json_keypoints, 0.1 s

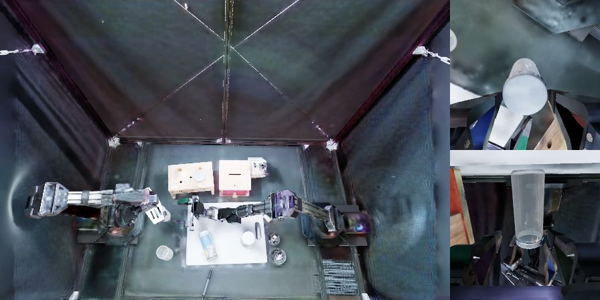R 35 225 89, 6 100 -4, -100 6 1, 63. L 30 280 127, 0 1 -100, 86 52 1, 51. Camera -229 18 1237, 45 -2 -89, 1 -100 2
{"right": {"points": [26.9, 104.9, 94.1, 75.8, 221.9, 88.8, -6.8, 227.2, 89.3]}, "left": {"points": [29.6, 278.8, 247.1, 60.4, 298.3, 127.3, -0.5, 261.6, 126.8]}}

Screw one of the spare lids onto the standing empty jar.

{"right": {"points": [23.9, 104.4, 88.4, 72.4, 221.6, 82.6, -10.2, 226.5, 82.6]}, "left": {"points": [30.5, 277.7, 246.3, 44.0, 285.6, 126.3, 18.1, 269.5, 126.2]}}
